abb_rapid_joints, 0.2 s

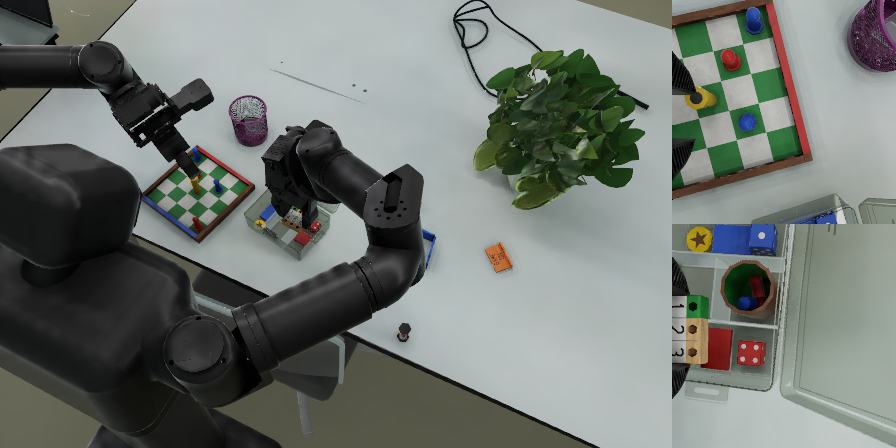R joints 82 -143 -69 -100 -171 22 -68, 423 -109 93, 0 0 -100, -9 -100 0, 45. L joints -94 50 -98 -107 144 55 57, 416 145 124, 18 -12 -98, -46 -89 2, 30. Camera -166 -492 1236, 46 23 -86, 44 -90 0
T_ROB_R: MoveAbsJ [82.4,-142.5,-68.9,-99.7,-171.4,22.0,-67.5], vmax, fine, tool0;
T_ROB_R: g_MoveTo 45.5;
T_ROB_L: MoveAbsJ [-93.9,50.2,-97.6,-107.0,143.8,55.1,57.3], vmax, fine, tool0;
T_ROB_L: g_MoveTo 29.6;

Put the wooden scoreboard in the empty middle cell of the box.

T_ROB_R: MoveAbsJ [83.6,-144.5,-69.6,-101.1,-172.1,16.6,-68.3], vmax, fine, tool0;
T_ROB_R: g_MoveTo 34.5;
T_ROB_L: g_MoveTo 29.4;
